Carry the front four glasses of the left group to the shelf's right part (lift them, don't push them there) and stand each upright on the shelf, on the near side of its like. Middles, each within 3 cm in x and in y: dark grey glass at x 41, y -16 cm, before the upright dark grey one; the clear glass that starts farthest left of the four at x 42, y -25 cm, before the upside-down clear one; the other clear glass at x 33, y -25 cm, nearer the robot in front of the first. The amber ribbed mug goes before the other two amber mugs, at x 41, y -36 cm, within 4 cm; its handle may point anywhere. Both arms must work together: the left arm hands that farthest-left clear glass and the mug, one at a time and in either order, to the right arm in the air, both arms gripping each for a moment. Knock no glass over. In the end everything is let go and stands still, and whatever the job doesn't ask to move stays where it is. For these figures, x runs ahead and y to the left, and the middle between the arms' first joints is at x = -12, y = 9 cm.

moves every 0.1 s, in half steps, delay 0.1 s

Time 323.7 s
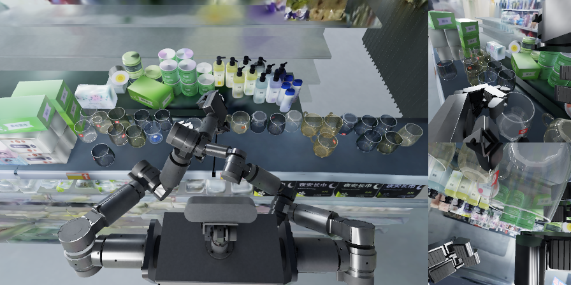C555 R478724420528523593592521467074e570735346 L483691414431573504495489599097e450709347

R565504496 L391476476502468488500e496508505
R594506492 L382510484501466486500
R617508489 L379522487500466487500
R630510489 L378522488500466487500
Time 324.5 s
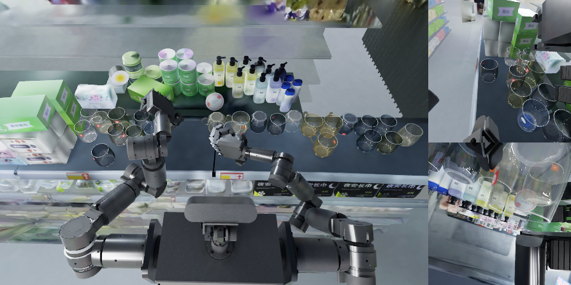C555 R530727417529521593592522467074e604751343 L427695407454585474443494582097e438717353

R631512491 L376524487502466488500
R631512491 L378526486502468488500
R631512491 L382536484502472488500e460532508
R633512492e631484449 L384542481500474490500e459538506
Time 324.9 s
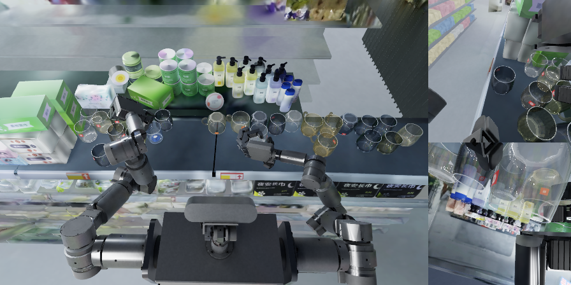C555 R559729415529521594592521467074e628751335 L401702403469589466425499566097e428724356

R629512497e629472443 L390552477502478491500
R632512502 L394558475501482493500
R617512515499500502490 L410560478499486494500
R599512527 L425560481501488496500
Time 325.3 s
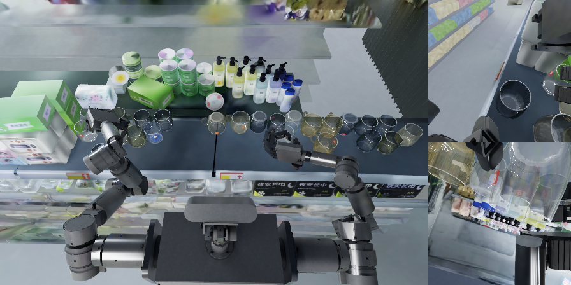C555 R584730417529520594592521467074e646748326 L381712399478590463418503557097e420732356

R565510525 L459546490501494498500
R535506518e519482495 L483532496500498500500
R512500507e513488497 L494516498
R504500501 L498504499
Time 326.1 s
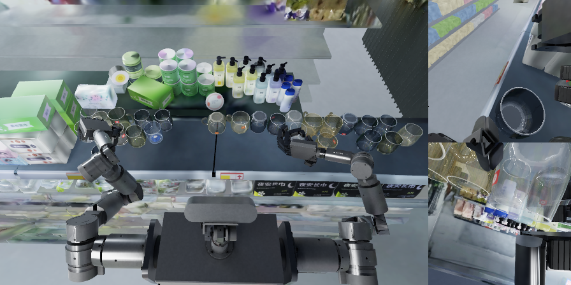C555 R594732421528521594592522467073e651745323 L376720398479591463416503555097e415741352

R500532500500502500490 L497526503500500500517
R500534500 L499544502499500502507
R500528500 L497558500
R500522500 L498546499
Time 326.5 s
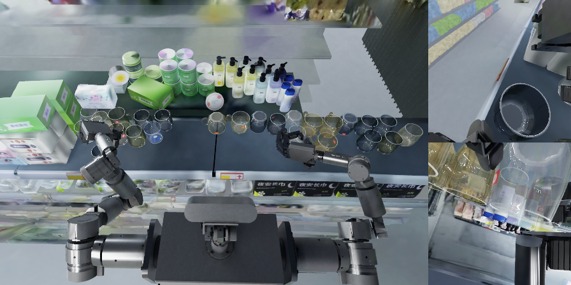C555 R594738421529521594592521467073e650747321 L375728398479591463416503554113e414747348

R500518500 L500530500
R500508500 L500520500
L498518499
L500510500
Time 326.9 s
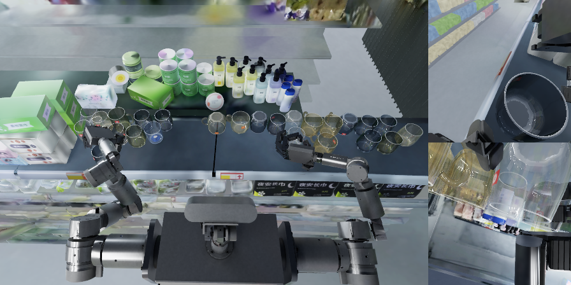C555 R594740421529520594592522467073e650749320 L375734398479590463416503554113e413752343

hold
hold
hold
R500500500500500500540 L500500500501500498460
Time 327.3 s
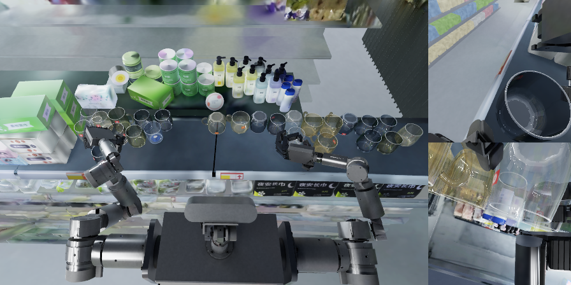C555 R594740421529520594592522467073e650749320 L375734398479590463416503554093e413753343

R500500500500500500540 L500500500500500500460
R500500500500500500538 L500500500500500500469
L500500500500500500460
L500500500500500500480
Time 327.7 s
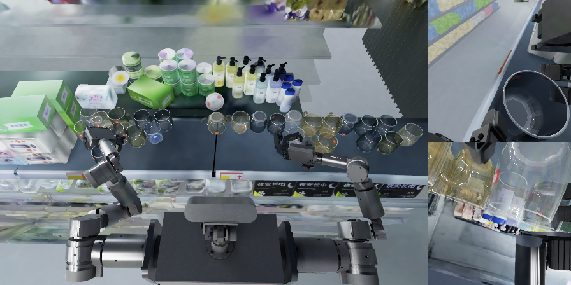C555 R594740421529520594592522467097e650749320 L375734398479591463416503554067e413753343

L500500500500500500480
L500500500500500500480
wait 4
R494496488500500500514 L502490501
R490492477500500500514 L502478501
R478482457498500499506 L512456507
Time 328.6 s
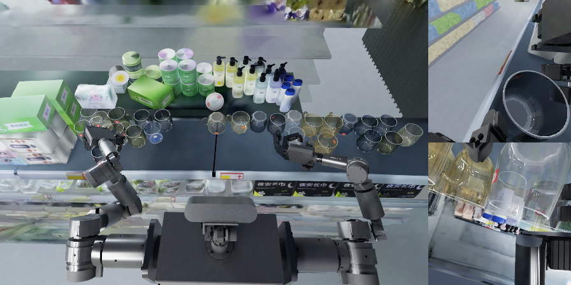C555 R592739419529520594592522467109e650749319 L375732398479591463416503554067e414749345

R467474439494498498500 L526438513
R426474455494498498500 L544420523
R389476474495498496500 L557408531
R375480499 L574414532500506500490
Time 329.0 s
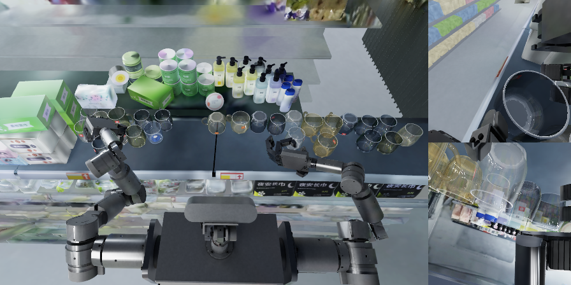C555 R574734409529525592592518466110e644749326 L386714404479590463416503555067e422735353

R370484518e423504579 L587424532500512500490
R366488522e409502573 L598442531503518500490
R367486524 L605458529502524501490
R366488520 L609468527502526501490
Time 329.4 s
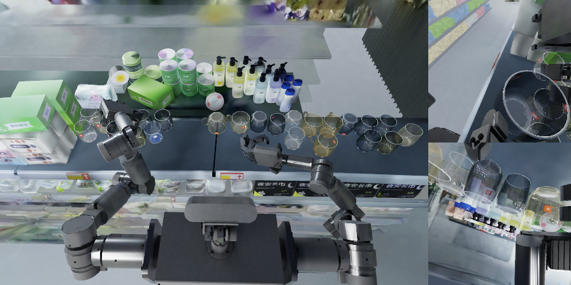C555 R545733414529525593592518466110e624749340 L408703410474591467425503566067e433722355

R367488518 L614474525502526501490
R364486508 L615478526500528500490
R365486501 L615476526500528500490
R365484491 L614476525502528501490
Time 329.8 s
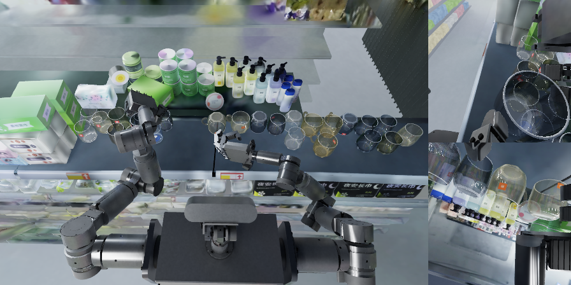C555 R519731416529525592592518466110e602748346 L429699415469591472438503578067e441717352

R365484486 L614476525502528501490e550470474
R365484483e370482479 L614478525502526501490e548468472
R367484482e373478469 L615478526502526501490
R381486481 L610502523500528503490
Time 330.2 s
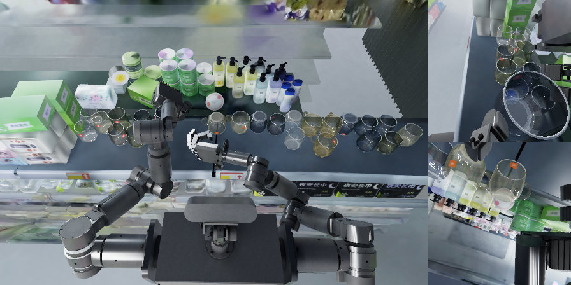C555 R487728412529524593593518467110e576742345 L457694422462591481458501591067e450712347

R400486483 L609526519502530501490
R435490488 L582564507500524500490
R461494494 L558592498500520500490
R481496498 L534588497500514500490
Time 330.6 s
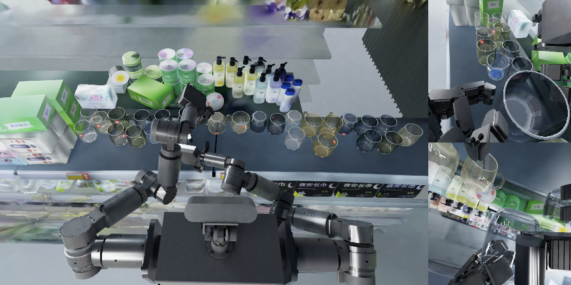C555 R474727410529524593593518467110e566738342 L473706423459591488473501596067e452717344

R496498499 L517572495500508500490
L510548498
L507532498499504502490
L501514498
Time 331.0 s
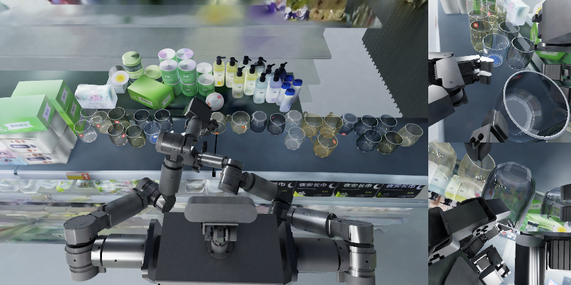C555 R474727410528524593593518467110e564737342 L476718422459590489478501597067e450727341

hold
hold
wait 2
R504498511
R508494522
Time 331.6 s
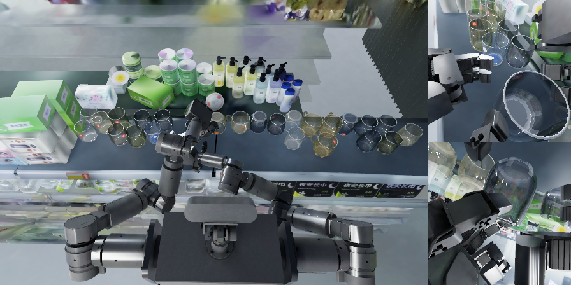C555 R474726411528524593592518467110e565736343 L476718422459590489478501598066e449728341

R514490540500500503500
R520486552
R516490541
R508492525
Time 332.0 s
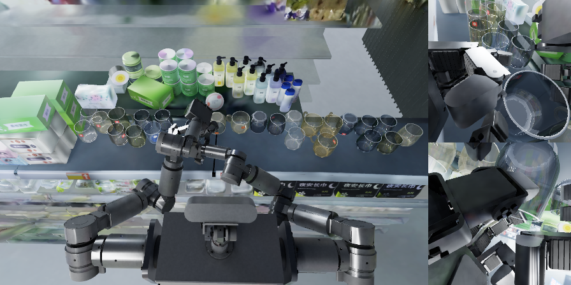C555 R477724420528525593592520467110e567733346 L476718422459590489478501598066e449728341

R504496511
hold
hold
hold
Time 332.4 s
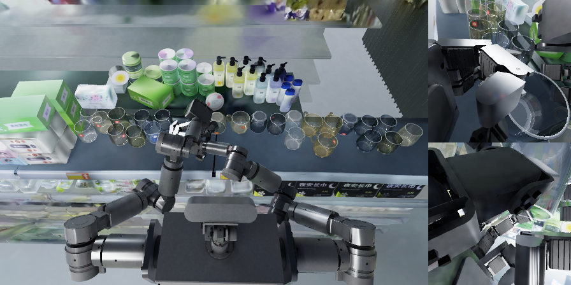C555 R478723421528525593592520467110e567732347 L476718422458590489478501598066e449728341

R500500500500500500460
R500500500500500500460
R500500500500500500460
R500500500500500500460
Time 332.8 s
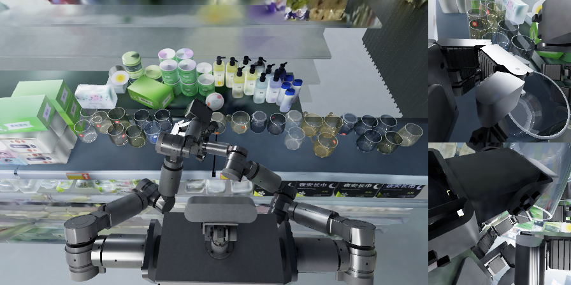C555 R478723421528525593592520467073e567732347 L476718422459590489478501598066e449728341

R500500500500500500460
R500500500500500500460
R500500500500500500460
hold
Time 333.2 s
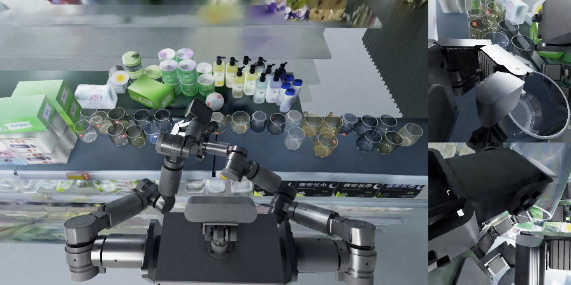C555 R478723421528525593592520467073e567732347 L476718422459590489478501598066e449728341

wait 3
L500500500500500500540
L500500500500500500540
L500500500500500500524
L502500501500500500506
